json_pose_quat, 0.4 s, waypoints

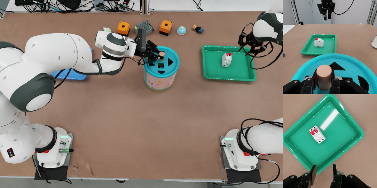R 452 -529 243, 0 0 -100, -69 -72 0, 38. L 440 -83 226, 1 -90 -44, -100 -1 -2, 30. Camera -98 3 1024, 36 2 -93, 1 -100 -2
{"right": {"position": [0.452, -0.529, 0.243], "rotation": [0.001, 0.928, -0.371, 0.000], "gripper": 0.038}, "left": {"position": [0.440, -0.083, 0.226], "rotation": [0.369, 0.598, -0.600, 0.382], "gripper": 0.030}}

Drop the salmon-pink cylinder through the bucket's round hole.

{"right": {"rotation": [0.001, 0.929, -0.371, 0.000], "gripper": 0.039}, "left": {"position": [0.443, -0.086, 0.227], "rotation": [0.368, 0.597, -0.601, 0.384], "gripper": 0.000}}
